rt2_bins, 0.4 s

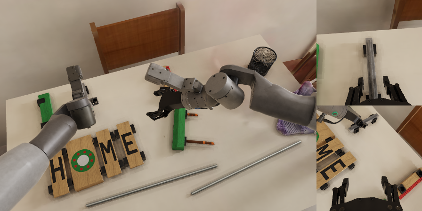R 502 -100 177, 51 51 -69, 79 -59 15, 66. L 674 109 44, 67 0 -74, 0 -100 0, 41. Camera 121 20 811, 50 -18 -85, -33 -94 0

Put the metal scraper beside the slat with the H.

0 128 128 128 128 128 128 23 132 128 120 128 128 128 112
